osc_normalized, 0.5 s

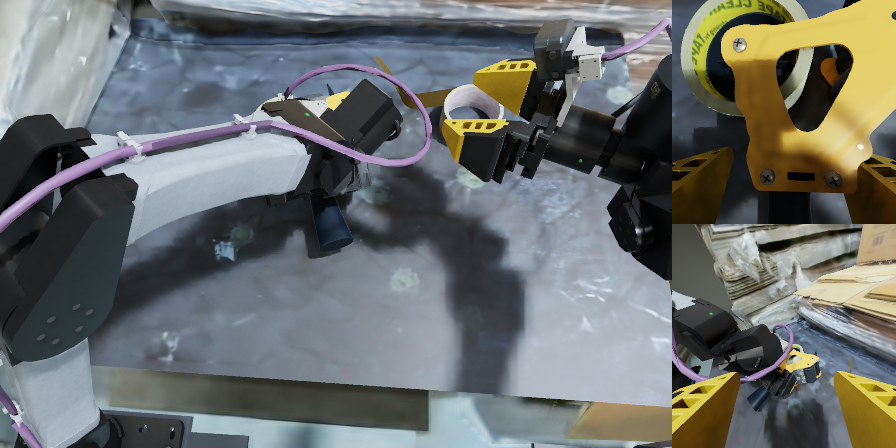R 354 -100 235, 42 90 -9, 88 -43 -22, 81. L 371 83 42, 46 19 -87, 30 -95 -5, 88. Camera 27 -7 663, 40 8 -92, 7 -100 -5

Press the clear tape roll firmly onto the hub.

[0.000, 0.000, 0.002, 0.000, 0.000, 0.000, -0.75, -0.018, -0.049, 0.181, 0.006, 0.001, 0.017, -0.89]
